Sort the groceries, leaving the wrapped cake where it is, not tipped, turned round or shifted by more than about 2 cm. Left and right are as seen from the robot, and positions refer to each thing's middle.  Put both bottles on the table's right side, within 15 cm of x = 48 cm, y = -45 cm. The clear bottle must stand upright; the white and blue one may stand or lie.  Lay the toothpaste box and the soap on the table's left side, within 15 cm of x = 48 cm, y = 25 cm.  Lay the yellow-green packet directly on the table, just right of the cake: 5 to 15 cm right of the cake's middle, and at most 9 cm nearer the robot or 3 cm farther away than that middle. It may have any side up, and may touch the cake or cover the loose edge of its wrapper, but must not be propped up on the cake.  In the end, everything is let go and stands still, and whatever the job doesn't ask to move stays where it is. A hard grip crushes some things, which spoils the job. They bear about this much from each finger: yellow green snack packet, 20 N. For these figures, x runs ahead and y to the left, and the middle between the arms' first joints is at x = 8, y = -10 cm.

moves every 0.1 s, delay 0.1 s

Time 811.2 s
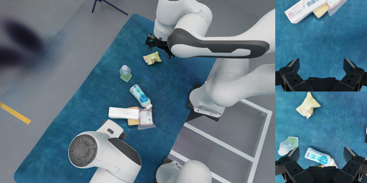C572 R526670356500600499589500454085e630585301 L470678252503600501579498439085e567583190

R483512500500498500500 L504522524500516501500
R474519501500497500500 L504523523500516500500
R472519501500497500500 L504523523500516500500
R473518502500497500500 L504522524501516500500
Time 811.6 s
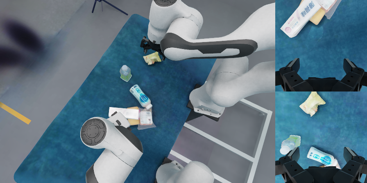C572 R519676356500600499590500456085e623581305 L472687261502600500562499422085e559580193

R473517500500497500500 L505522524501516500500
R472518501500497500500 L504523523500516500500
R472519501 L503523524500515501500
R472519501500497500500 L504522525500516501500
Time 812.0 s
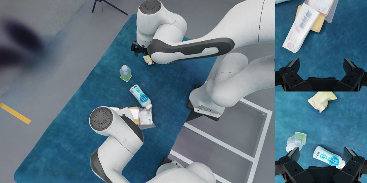C572 R508684356500600500592500460085e610578311 L474696271502600500541499409085e550578199

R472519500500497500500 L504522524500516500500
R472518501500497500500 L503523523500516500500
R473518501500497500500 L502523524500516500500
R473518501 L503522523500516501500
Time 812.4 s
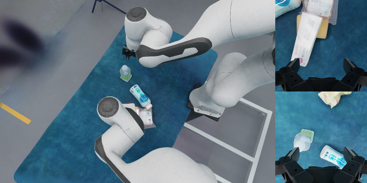C572 R497692357500600500593500464085e597577317 L476705281501600499518499402085e541577208

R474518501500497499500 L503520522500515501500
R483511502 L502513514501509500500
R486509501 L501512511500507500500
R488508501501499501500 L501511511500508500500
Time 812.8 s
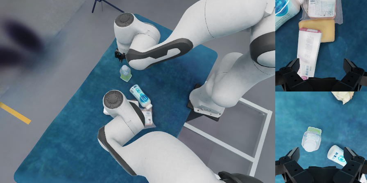C572 R488698357500600499594499467085e585578322 L478713288500600500499500400085e534577216

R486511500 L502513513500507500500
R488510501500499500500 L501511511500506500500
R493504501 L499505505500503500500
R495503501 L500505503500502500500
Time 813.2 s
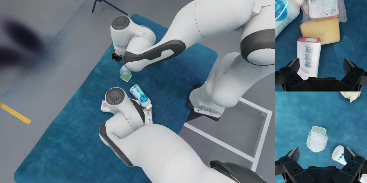C572 R483701357500600500595500468085e581579324 L479717292500600500490500401085e531578221

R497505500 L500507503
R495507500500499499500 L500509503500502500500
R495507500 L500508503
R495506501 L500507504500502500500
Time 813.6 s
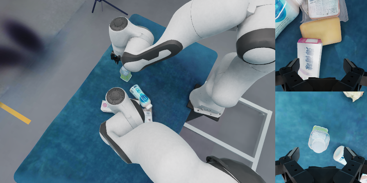C572 R482703357500600499595500469085e578580324 L479719293500600500487500401085e529579223

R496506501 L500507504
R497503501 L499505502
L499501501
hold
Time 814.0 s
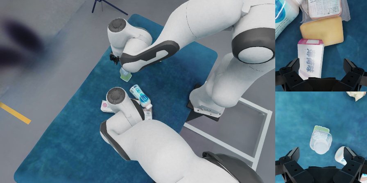C572 R481705357500600499595499469085e576580325 L479721294500600500486500401085e528580224

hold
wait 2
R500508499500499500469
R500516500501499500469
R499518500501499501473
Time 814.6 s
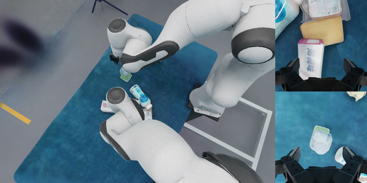C572 R481706357501600500595499470077e576581326 L479721294500600500486500401085e528580224

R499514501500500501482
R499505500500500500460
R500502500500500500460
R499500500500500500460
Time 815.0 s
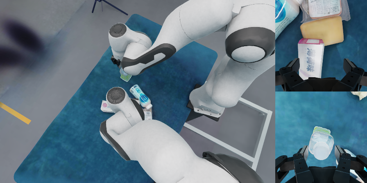C572 R481711357500600500595500470048e573582327 L479721294500600500486500401085e528580224

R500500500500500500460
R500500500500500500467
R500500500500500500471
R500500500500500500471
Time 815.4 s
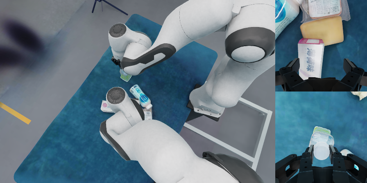C572 R481711357500600500595500470029e573582327 L479721294500600500486500401085e528580224

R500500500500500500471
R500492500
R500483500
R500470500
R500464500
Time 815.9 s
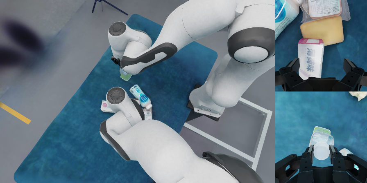C572 R481707357500600501595500470029e575581326 L479721294500600500486500401085e528580224

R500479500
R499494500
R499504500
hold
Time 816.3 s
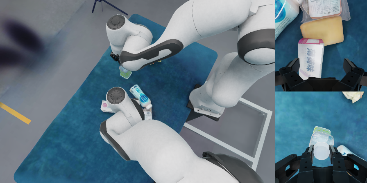C572 R481700357501600501595499470029e579579324 L479721294500600500486500401085e528580224

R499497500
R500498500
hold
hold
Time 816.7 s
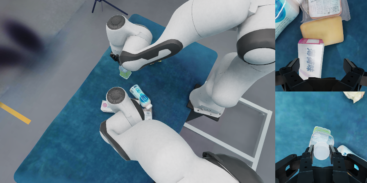C572 R481700357501600501595500470029e579580324 L479721294500600500486500401085e528580224

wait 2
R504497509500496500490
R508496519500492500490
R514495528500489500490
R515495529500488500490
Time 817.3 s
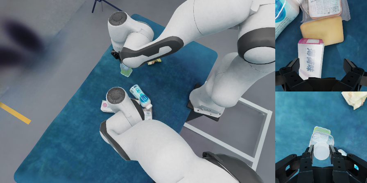C572 R483699363500600501598500478029e580579325 L479721294500600500486500401085e528580224

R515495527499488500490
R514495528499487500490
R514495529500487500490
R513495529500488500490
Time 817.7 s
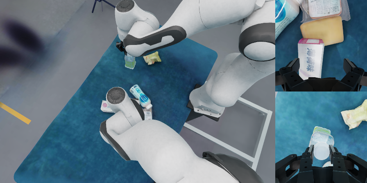C572 R489697375500600500600500497029e582579326 L479721294500600500486500401085e528580224

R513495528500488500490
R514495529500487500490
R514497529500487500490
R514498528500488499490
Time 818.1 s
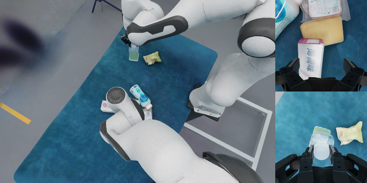C572 R495695387500600500599500516029e584579328 L479721294500600500486500401085e528580224

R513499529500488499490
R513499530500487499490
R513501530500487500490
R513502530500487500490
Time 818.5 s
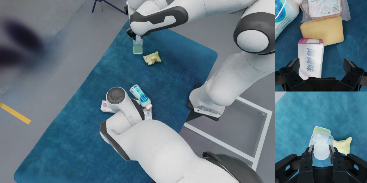C572 R501695399500600501594500535029e583579330 L479721294500600500486500401085e528580224

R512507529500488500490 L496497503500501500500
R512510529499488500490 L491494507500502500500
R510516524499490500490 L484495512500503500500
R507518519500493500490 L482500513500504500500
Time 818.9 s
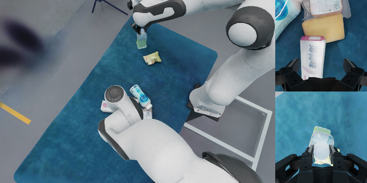C572 R507698411500600500586500551029e581581334 L477719296500600500484500401085e528580225

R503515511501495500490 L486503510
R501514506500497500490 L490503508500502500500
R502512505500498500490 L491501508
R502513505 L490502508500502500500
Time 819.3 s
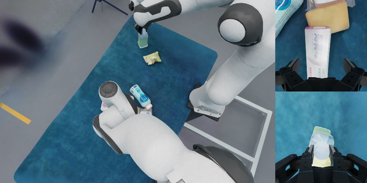C572 R509704415501600500582500557029e578582338 L471719300500600500481500402085e524581228

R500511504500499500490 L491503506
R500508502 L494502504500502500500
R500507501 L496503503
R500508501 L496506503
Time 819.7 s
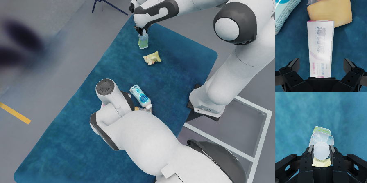C572 R510708417501600500582500558029e576583340 L468720302499600500478500402085e522582230

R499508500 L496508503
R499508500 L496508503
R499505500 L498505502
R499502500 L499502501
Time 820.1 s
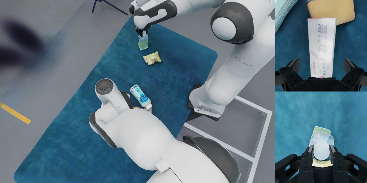C572 R510711417501600500582500558029e575584341 L467722303500600500478499402085e520584232

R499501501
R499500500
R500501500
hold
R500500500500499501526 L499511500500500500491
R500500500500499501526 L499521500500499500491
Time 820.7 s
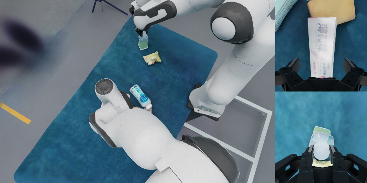C572 R510711417500600500581500558029e574584341 L467723303500600500478500402084e519584233

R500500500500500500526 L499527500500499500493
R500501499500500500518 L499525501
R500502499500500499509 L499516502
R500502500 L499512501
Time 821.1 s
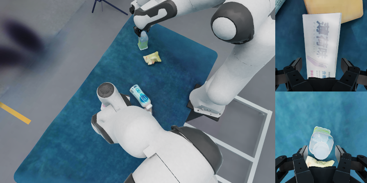C572 R509710417500600500581500558054e575584341 L467733303500600500479500402076e515587238

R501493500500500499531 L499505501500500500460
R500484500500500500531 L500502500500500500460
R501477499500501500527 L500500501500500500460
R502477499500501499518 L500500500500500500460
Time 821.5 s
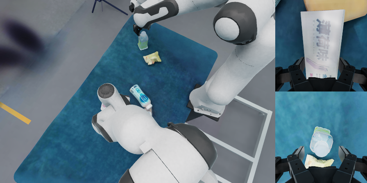C572 R509706417499600500581501558071e576583340 L467735303500600500479500402060e513589240

R502490499500500499509 L500500500500500500460
L500500500500500500460
R501505499 L500500500500500500460
R500503500 L500500500500500500460
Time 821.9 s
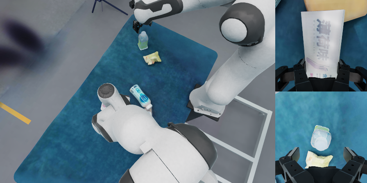C572 R510701417500600500581500558085e579582338 L467735303500600500479500402051e514589239

L500492500500500500460
L500485500
L501484500
L502486499
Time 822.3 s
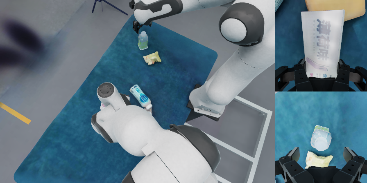C572 R510701417500600500581500558085e579582338 L466732304499600500479500402051e515588238

L502490499
L501489500
L501488500
L502490500
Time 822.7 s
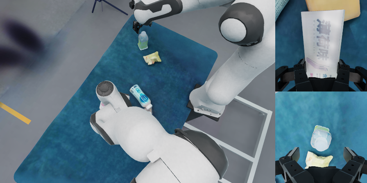C572 R510701417500600500581500558085e579582338 L466728303499600500478499402051e517586236

L501492500
L501491500
L501491500
L502494500
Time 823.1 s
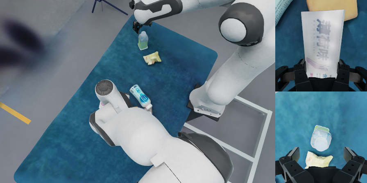C572 R510701417500600500581500558085e579582338 L466725304499600500478499402051e518585234

L502497500
hold
hold
hold
hold
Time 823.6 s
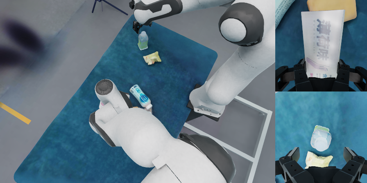C572 R510701417500600500581500558085e579582338 L467724304500600500479500402051e519584233

hold
hold
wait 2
R499501489 L497501493500498500490
R499502477 L493502486500496501490
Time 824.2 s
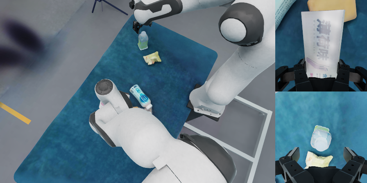C572 R510701416500600500581500558085e579582337 L467724303500600500479500402051e519584233

R499502465 L490502478501495502490
R500501463 L489502477501496503490
R500503465 L490502476500495503490
R500504465 L488503476500495503490
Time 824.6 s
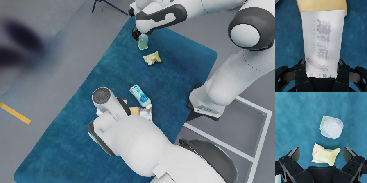C572 R509702403500600500581500558085e583580332 L463725295498600500486500401051e519583230

R499506465 L488502477500495503490
R500506465500499500500 L489503476500495503490
R500508465 L489502477500495503490
R500509466 L489502477500495503490
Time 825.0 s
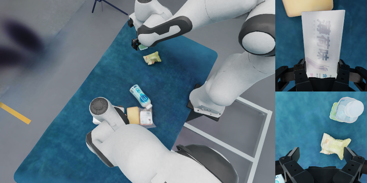C572 R508705389500600500581500559085e586578328 L458726285495600500493500400051e519582227

R499508466 L489502476500495503490
R499508466 L489502476500495504490
R500508466 L489502477500495504490
R500509466 L489503477500495503490
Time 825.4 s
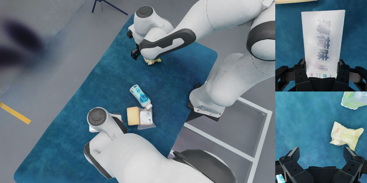C572 R507709374500600500581500559085e588578324 L453727275491600500501500400051e519581224

R500509465 L489502477500495502490
R499509465500499500500 L489502476500496503490
R499508465 L489502476500496503490
R499508466 L489502477500495503490
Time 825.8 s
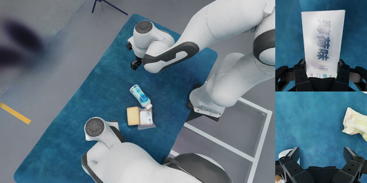C572 R506713360501600500580499560085e589577321 L449728265487599499508500400051e518581222

R500508466 L489502477500495503490
R500509466 L489502477499495503490
R499509466 L490504477499495503490
R499509466 L488505478500495503490
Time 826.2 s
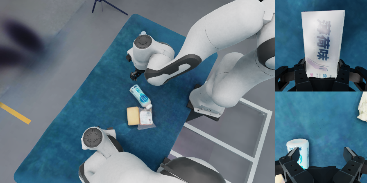C572 R505717346501600500580499560085e589577319 L444728255484599497516500401051e517581220

R499509466 L489512480500496503490
R499509468 L491516482500497502490
R499506481 L495512491
R500505485 L496509498
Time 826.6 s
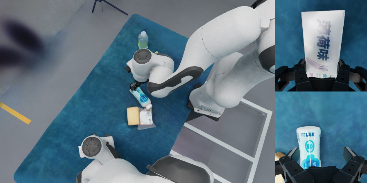C572 R505720332501600500580499560085e587578317 L441733246482598496522500402051e513583220

R500505486500499501500 L498509501
R500506481 L498512500
R501505484 L498510500
R501503493 L498505500
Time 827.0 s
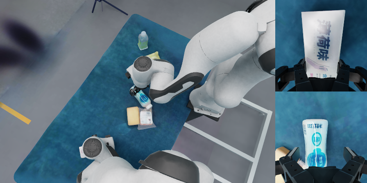C572 R504722326500600500579500561085e586578317 L441736246482598496522500402051e509585222

R500503495 L498503501
R500505495 L499504501
R500506493 L499505501
R500505494 L498505500
